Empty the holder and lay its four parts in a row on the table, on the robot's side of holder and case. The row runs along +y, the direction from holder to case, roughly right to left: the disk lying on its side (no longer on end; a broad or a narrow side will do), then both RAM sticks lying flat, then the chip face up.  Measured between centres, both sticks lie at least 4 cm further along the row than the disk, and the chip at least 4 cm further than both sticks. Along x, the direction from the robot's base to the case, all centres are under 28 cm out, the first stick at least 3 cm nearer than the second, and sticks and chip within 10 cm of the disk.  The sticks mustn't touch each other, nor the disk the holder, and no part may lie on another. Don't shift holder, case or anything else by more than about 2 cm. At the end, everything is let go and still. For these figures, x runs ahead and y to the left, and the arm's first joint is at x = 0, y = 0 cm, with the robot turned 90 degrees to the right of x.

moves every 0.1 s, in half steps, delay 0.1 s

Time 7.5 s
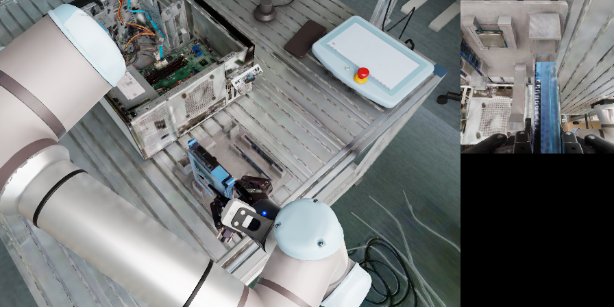C563 R489659315439541568426500433029

R496502497498500498490
R495502495496500497490
R486500486489500490490
R481494479482502483490
R468490465471502474490
R460488456462502467490
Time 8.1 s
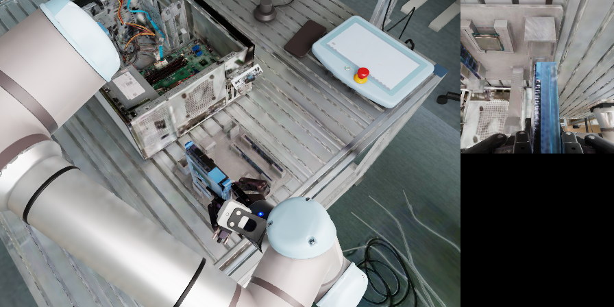C563 R488660314440545567426500433029

R449490443449502457490
R440492433439502447490
R435500427428502438490
R432504422421502431490
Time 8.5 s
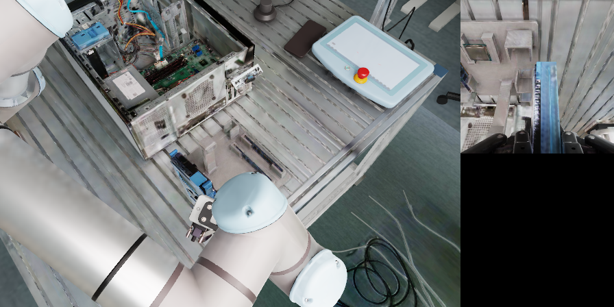C563 R482660308450566556425500434029

R434512420415502426490
R436518423412502423490
R441524427413502424490
R446528434415502426490
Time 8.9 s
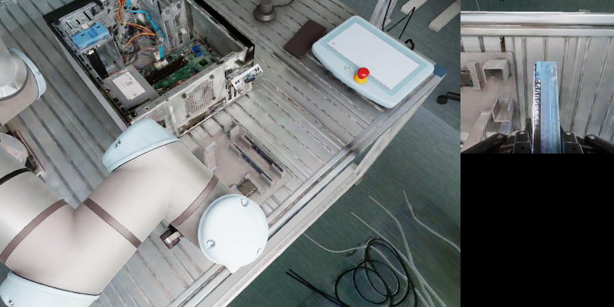C563 R474662298474592529425500434029

R455534443421502431490
R462538450426502435490
R471544462435502443490
R478548471442500450490
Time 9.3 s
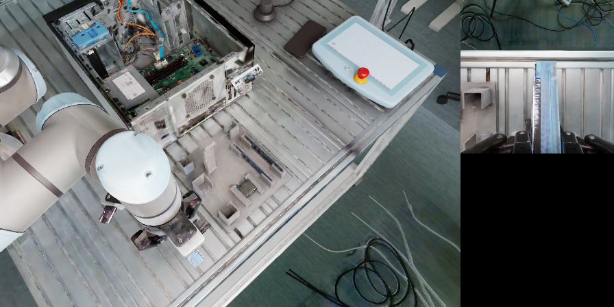C563 R469667291503600497424500434029

R484548482453500459490
R491546489460500466490
R495540495471500476490
R498538498480500483490
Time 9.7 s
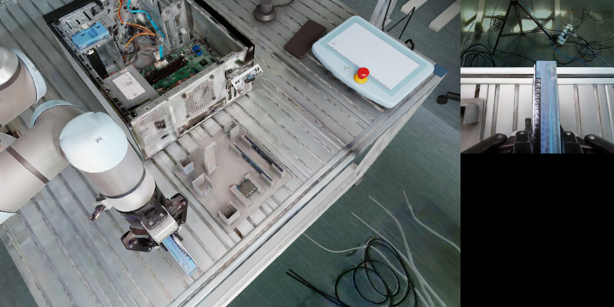C563 R467673288521595476424500435029

R500528500487500488490
R500522500493500493490
R502512500
R502506500
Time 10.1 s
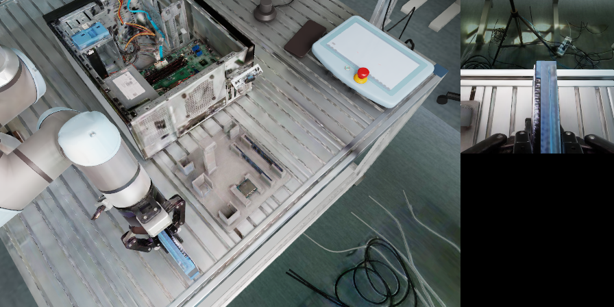C563 R466677288526592470424500435029

R502502500498500498522
R502500500500500498522
R502498500500500500522
R502498500500500500522
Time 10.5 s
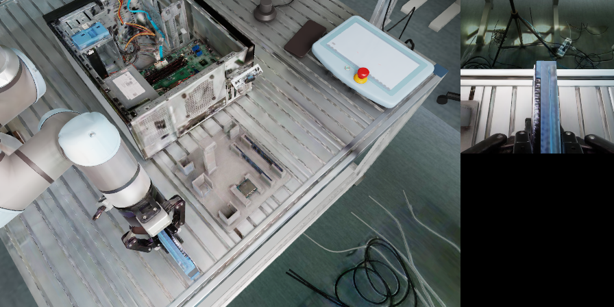C563 R466678288526592469424500435030

R502498500500500500520
hold
hold
hold
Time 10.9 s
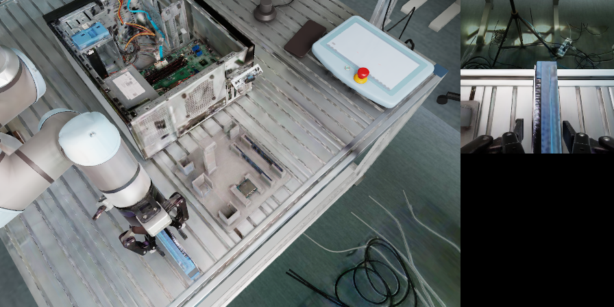C563 R466678288526592470424500435051

hold
R498492500
R498484500502500502500
R496462501505500505500
R495442503509500509500
R493412509515500512500
R492388513520500517500
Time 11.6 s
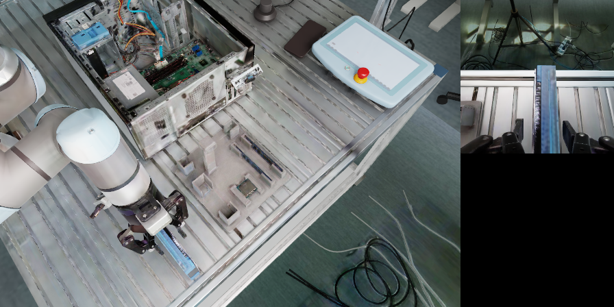C563 R466674288525593471424500435051

R501378524522500519474
R509374536524500519474
R530392559524500519474
R552410578522500517490
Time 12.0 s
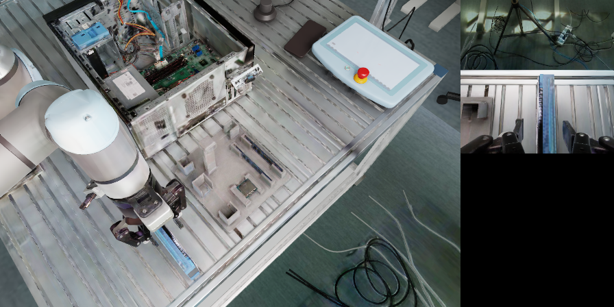C563 R467660291518596479424500435046

R581438604520498517484
R606462625518498515500
R626482644516498514500
R640494656516498514500
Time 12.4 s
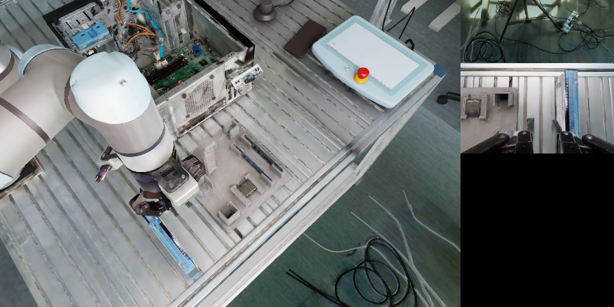C563 R475651302511599488425500434025

R646500661514498514500
R647504663514498514500
R637516652513498512500
R625528638513498512500
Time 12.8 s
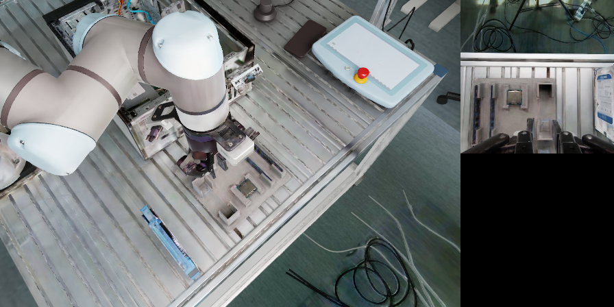C563 R492650320505600494425500434025

R603556615511498510500
R586580596509500509500
R561604569507500507500
R542620548505500505500
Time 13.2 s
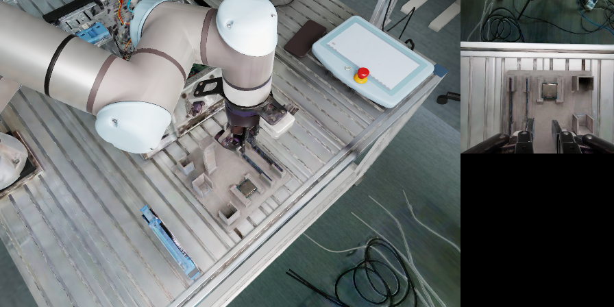C563 R506656335501600498426500433025

R526610528
R514594516
R505568509
R499544504
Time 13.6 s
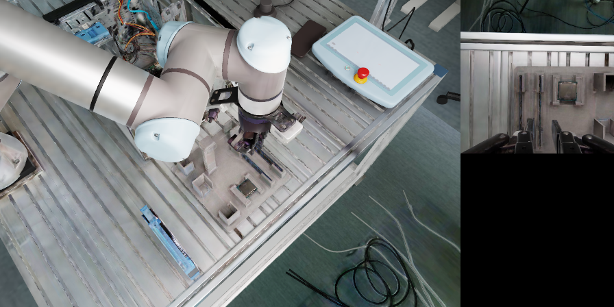C563 R510668339500600500426500433025

R500526502
R498516502
R498510502
R498508502
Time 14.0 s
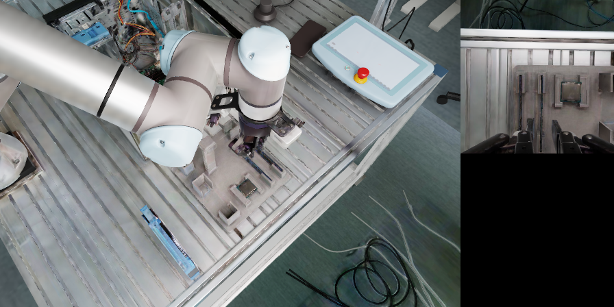C563 R510671339500600500426500433025

R498506502
R498504500
hold
hold
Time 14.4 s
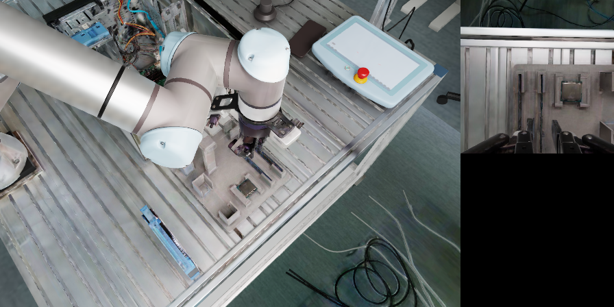C563 R510672340500600500426500433025

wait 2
R500510500
R500520500
R500550502
R500576502
R500584502
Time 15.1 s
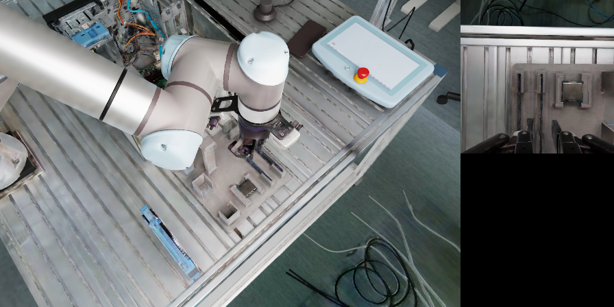C563 R510675340500600500426500433025

R500586502
R500574502
R500560502
R500544502
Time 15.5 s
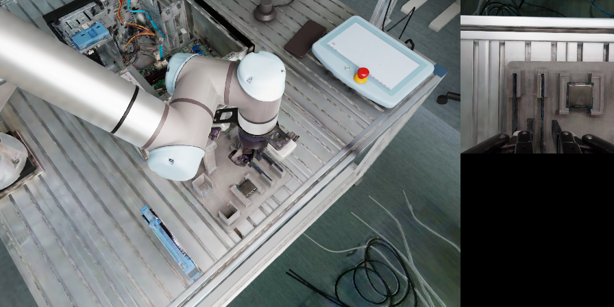C563 R510685340500600500426500433025

R500530502
R500520502
R500510502
R500506502498500500476
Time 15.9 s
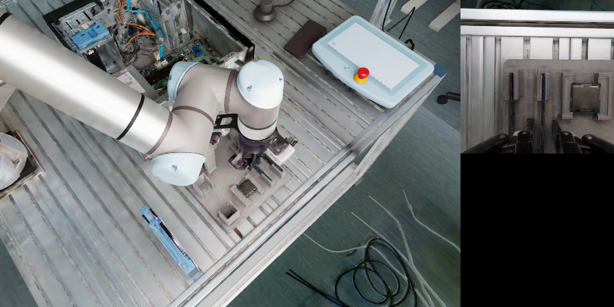C563 R510689340500600500426500433025

R500502502498500500476
R500500500498500500476
hold
R500490500500500500487
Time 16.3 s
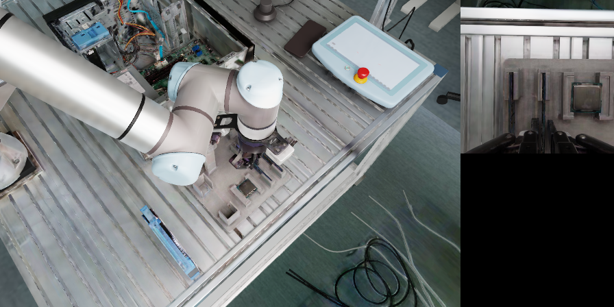C563 R510689340500600500426500433009

R500478500
R500456500
R502432500
R504426499
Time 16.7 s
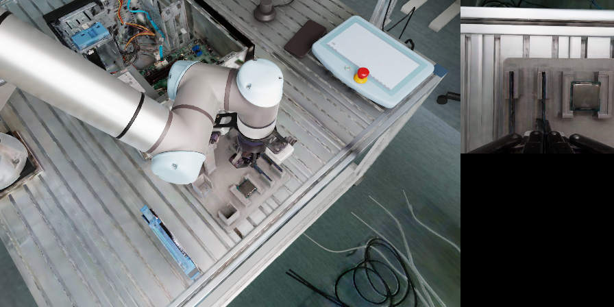C563 R509688340499600500426499433003

R504430499
R502448498
R502464498
R502476498
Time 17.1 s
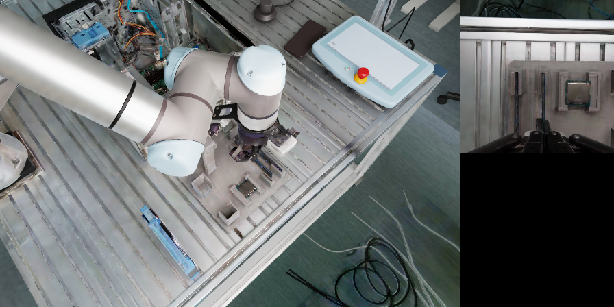C563 R509681340499600500426499433003

R502484498
R502488498
R502492498
R502494498
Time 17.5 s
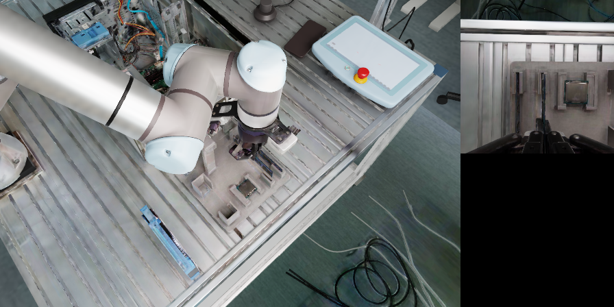C563 R509679340499600500426499433003

hold
hold
hold
hold
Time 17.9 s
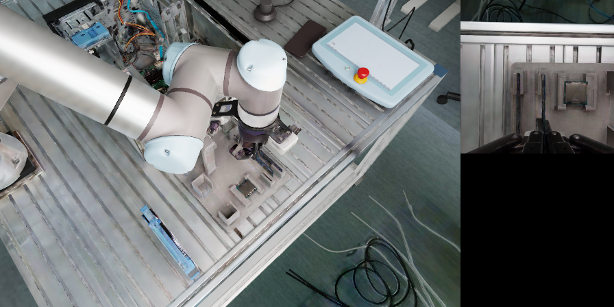C563 R510678340500600500426500433004

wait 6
R500492502
R500480502
R498444502
R498410500
R490380497502500498497
R481362493503500496497
R459364486505500493497
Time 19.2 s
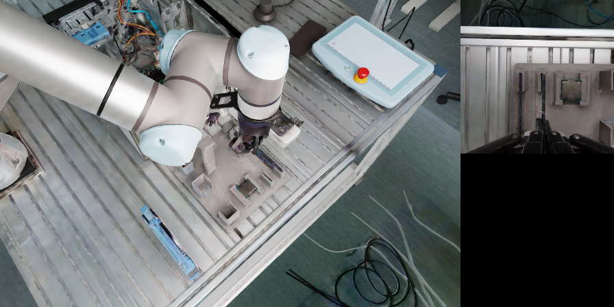C563 R509670340500600500426500433004

R442374482507500491497
R415396474512500487497
R391420469514502484497
R360446461519502480497
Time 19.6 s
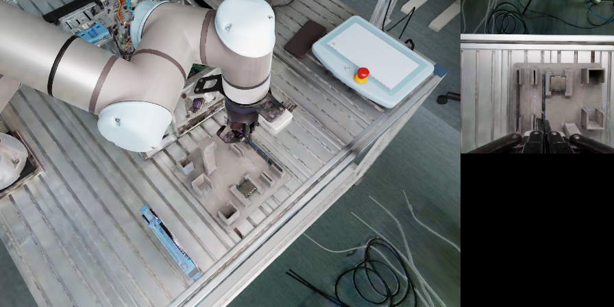C563 R503655338503600503426504433004

R337466454521502477497
R315482447524502473497
R300492443524502469497
R292498441527502467497
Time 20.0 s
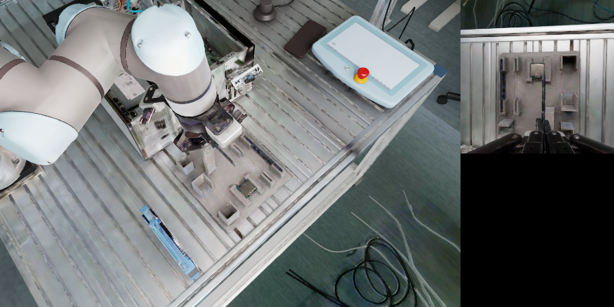C563 R485649332512599512426517435004

R288502441527502467497
R298512444526502469497
R309524448524502469497
R335542455522500473497
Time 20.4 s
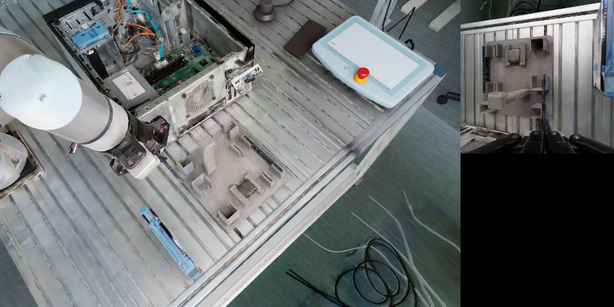C563 R459649324524594522429533438004

R354560462522500473497
R381580470519500476497
R403598475517502478497
R428616480515502482497
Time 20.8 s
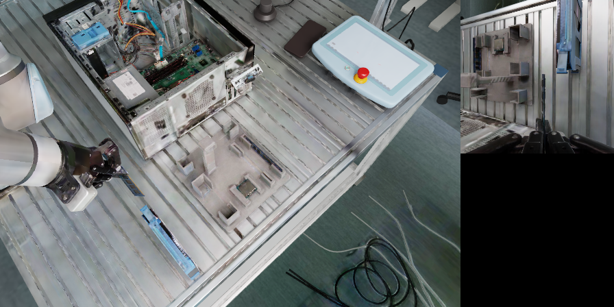C563 R441656318534589531433546442004

R446628485512502484497
R465638491510500485497
R476644495510500489497
R486630498507500491497
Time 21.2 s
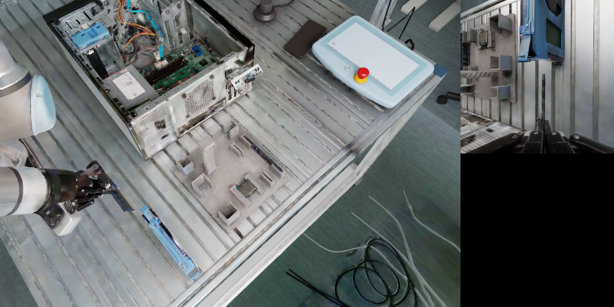C563 R434671316541584535436554445004

R492616501505500495497
R496590501
R498570502
R500548502
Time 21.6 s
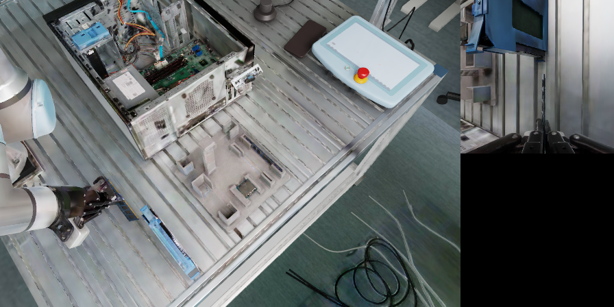C563 R432685316543582537438557446004

R500534502
R500520502
R500512502
R500506502502500500514
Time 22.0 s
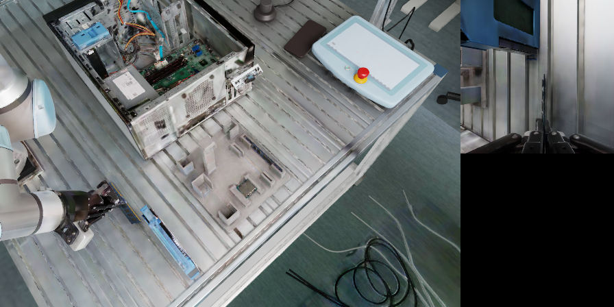C563 R432690316543582537438557446004

R500502502500500500512
R500500502500500500512
R500500500500500500512
R500500500500500500505
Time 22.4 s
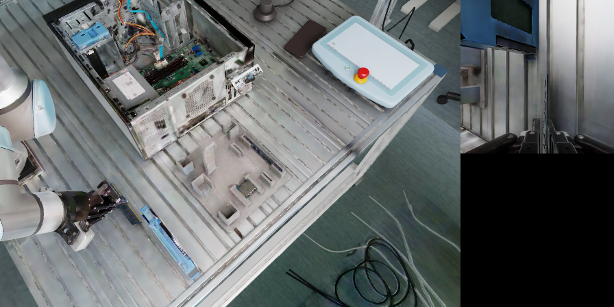C563 R432690316543582537438557446014

hold
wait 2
R493496495
R487492488
R476480481
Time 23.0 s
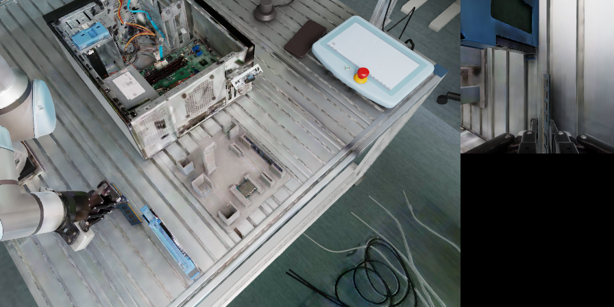C563 R432690316543582537438557446016

R470472472
R475452476498500502500
R482438481495500505500
R491410491493500509500
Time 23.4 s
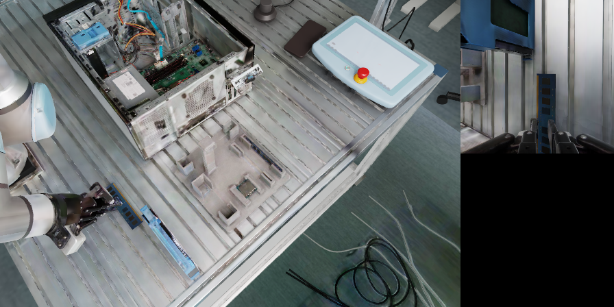C563 R429687314543582537438557446016

R500386498490500511500
R511370506488500515500
R521360511486500516500
R538362519486500516509
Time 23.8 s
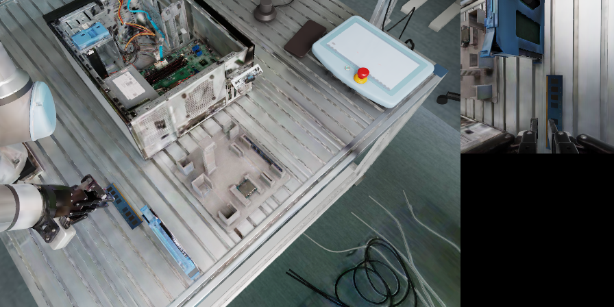C563 R429675313539585534435552444016

R551368525483500518509
R576384535483500518509
R595400541481500520509
R624424551481500520500
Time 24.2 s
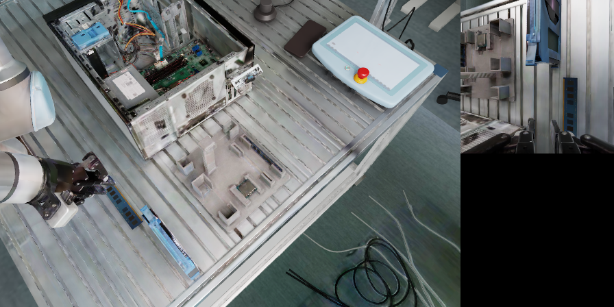C563 R435660315532590529432543441023

R649444559481500520500
R677466566481500522500
R696480573479498521500
R709490579479498521500
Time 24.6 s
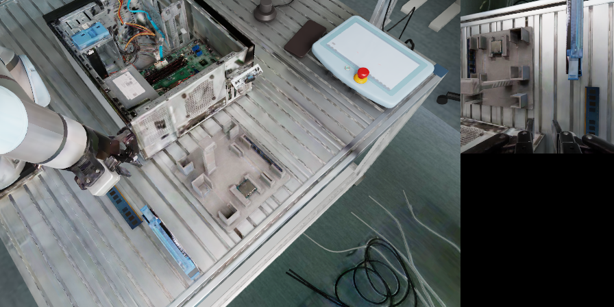C563 R451652322524595522429532438025

R717498584479498521500
R720500586479498523500
R720502586479500523500
R713506583479500521500
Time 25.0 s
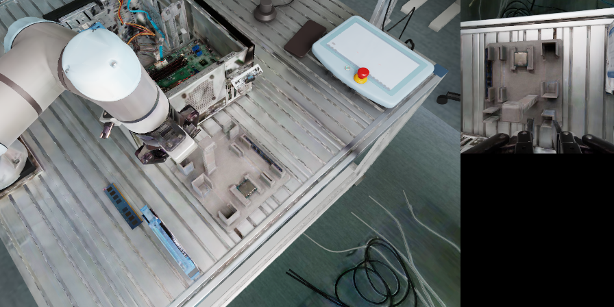C563 R476651331515598514427520435025

R701508580479500521500
R676520570481498518500
R655532561484498516500
R624556551488498515500
